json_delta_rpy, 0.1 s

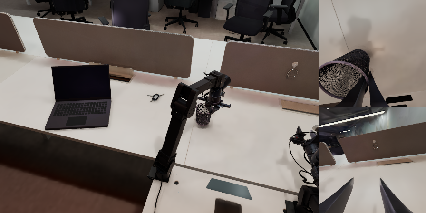R 276 -283 193, 100 8 -2, 8 -98 -18, 55. L 365 132 117, 11 -3 -99, -16 -99 1, 4. Camera -523 171 939, 71 20 -68, 27 -96 0

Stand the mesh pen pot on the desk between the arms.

{"right": {"grip": 0.64}, "left": {"position": {"x": -1.4, "y": -11.6, "z": -2.1}, "rotation": {"roll": 0.0, "pitch": 0.1, "yaw": -1.3}, "grip": 0.00}}
